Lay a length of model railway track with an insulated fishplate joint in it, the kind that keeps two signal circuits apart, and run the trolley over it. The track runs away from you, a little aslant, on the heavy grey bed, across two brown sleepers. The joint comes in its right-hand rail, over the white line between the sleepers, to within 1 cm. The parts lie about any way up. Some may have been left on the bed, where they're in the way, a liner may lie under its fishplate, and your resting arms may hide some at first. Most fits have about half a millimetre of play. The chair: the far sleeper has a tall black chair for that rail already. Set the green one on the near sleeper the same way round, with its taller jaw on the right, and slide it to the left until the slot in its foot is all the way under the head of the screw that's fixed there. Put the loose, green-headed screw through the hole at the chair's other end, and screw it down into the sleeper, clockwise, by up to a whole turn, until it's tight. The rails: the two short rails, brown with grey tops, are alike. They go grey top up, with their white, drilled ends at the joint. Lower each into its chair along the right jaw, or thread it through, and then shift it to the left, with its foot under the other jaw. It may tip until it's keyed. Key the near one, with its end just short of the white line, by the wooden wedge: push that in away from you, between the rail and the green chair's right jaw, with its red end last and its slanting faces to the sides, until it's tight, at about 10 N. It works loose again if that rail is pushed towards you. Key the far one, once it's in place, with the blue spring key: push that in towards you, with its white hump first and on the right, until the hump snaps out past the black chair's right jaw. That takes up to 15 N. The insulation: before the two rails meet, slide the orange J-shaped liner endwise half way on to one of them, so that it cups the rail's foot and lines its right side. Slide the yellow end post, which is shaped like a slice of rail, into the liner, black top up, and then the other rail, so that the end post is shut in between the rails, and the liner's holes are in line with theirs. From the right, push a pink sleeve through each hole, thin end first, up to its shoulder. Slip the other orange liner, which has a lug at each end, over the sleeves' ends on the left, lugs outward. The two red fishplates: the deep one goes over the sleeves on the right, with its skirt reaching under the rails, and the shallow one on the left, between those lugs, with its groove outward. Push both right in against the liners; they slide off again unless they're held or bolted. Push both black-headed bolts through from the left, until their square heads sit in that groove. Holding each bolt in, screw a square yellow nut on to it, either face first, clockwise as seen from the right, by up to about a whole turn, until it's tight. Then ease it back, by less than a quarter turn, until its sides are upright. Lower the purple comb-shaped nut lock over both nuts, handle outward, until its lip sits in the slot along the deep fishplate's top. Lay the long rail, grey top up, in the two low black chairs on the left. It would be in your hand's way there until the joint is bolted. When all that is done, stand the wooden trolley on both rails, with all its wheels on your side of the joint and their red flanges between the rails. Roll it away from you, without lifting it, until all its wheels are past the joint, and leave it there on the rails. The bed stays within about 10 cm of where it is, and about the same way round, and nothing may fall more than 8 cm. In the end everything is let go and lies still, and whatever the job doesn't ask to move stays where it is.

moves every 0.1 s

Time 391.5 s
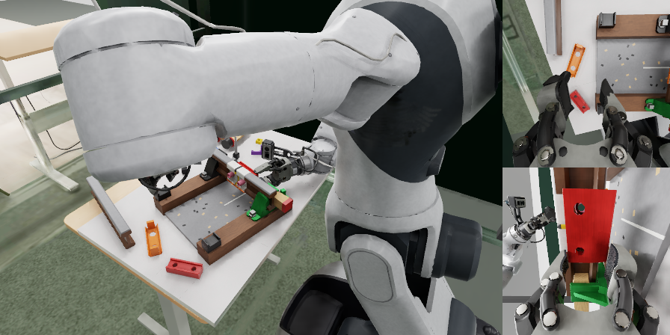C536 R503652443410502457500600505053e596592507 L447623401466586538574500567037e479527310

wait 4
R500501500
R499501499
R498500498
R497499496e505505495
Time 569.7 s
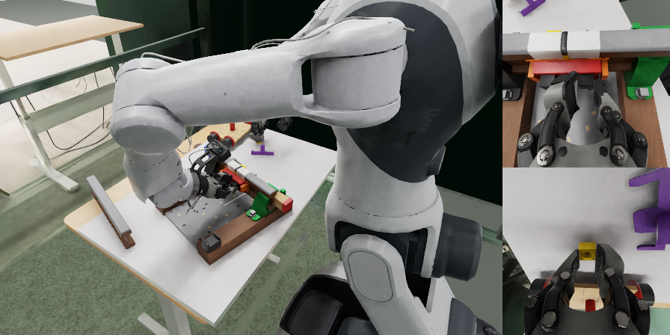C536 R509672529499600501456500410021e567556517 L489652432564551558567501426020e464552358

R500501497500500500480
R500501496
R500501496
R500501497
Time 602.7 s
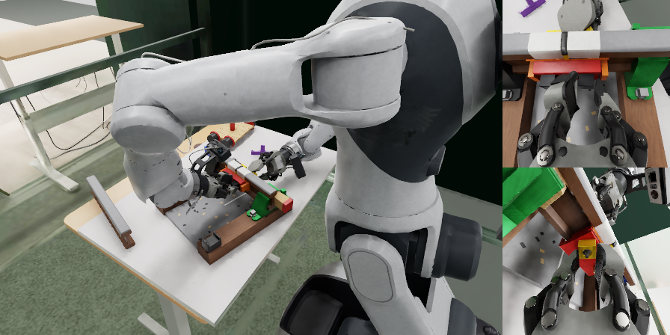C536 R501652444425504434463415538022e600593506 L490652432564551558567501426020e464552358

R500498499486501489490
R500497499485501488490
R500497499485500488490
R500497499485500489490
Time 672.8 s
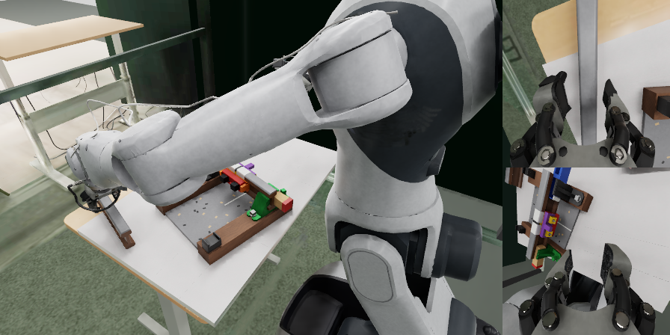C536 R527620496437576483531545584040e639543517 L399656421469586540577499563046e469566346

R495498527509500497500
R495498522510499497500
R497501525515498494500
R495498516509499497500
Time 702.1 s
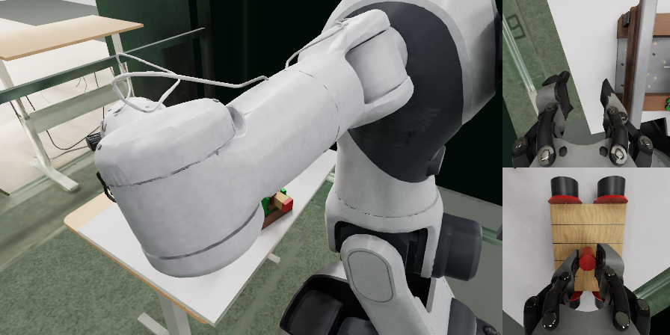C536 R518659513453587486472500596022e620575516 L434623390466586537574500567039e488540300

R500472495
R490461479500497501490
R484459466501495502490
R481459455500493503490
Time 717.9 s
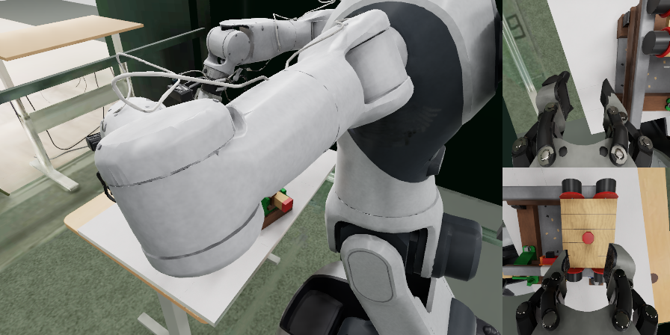C536 R463612446463586466433500574050e554561506 L434623390466586537574500567039e488540300

R503469507
R499489504
R501501502
R501501502
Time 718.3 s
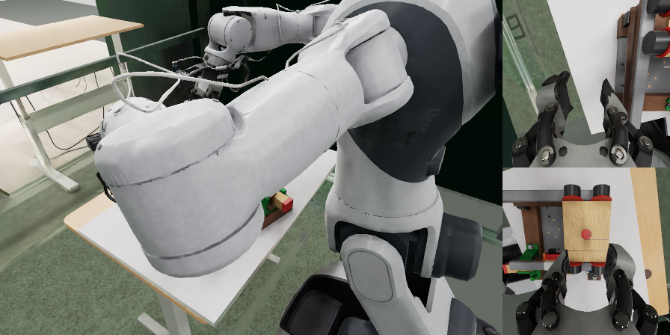C536 R463607447461586466433499574050e555558507 L434623390466586537574500567039e488540300

hold
hold
hold
hold
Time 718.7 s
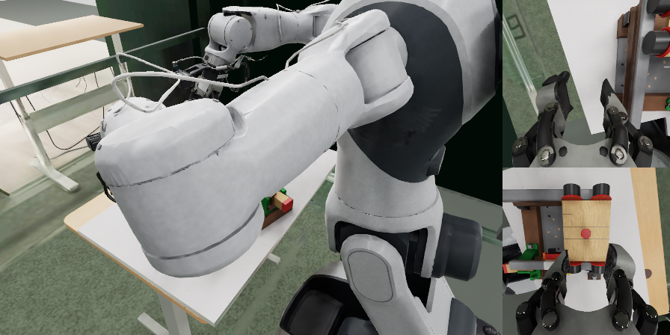C536 R463607447462586466433499575050e555558507 L434623390466586537574500567039e488540300

hold
hold
hold
hold
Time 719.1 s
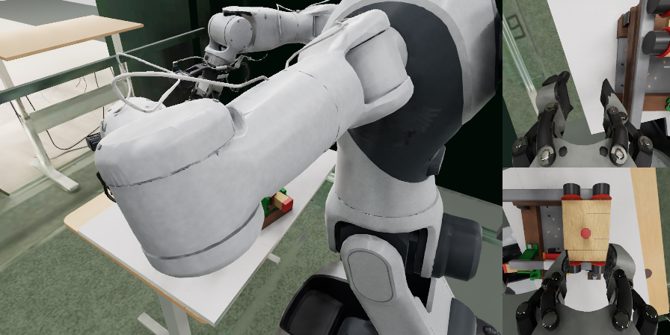C536 R463607447462586466433499575050e555558507 L434623390466586537574500567039e488540300

hold
hold
hold
hold
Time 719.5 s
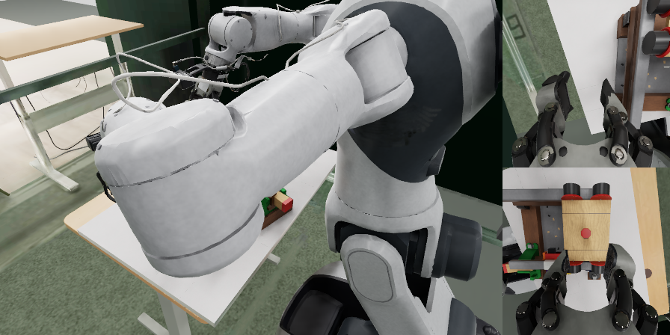C536 R463607448462586466433499575050e555558507 L434623390466586537574500567039e488540300

done
